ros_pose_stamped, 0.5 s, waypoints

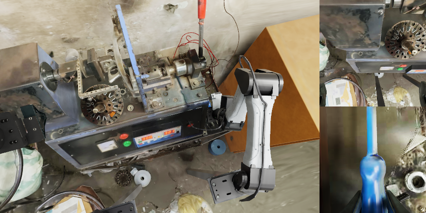R 317 -303 47, 49 2 -87, -6 -100 -5, 25. L 278 281 616, 47 1 -88, 1 -100 -1, 98. Camera 122 17 1015, 28 -7 -96, -26 -97 0
right_pose: {position: {x: 0.3168, y: -0.3032, z: 0.0467}, orientation: {x: -0.966, y: 0.034, z: -0.254, w: 0.018}}
right_gripper: {position: 0.0246}
left_pose: {position: {x: 0.2783, y: 0.2814, z: 0.6158}, orientation: {x: -0.971, y: -0.005, z: -0.240, w: 0.005}}
left_gripper: {position: 0.0982}

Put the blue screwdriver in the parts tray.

right_pose: {position: {x: 0.3364, y: -0.2882, z: 0.0058}, orientation: {x: -0.964, y: 0.003, z: -0.265, w: -0.004}}
right_gripper: {position: 0.0000}
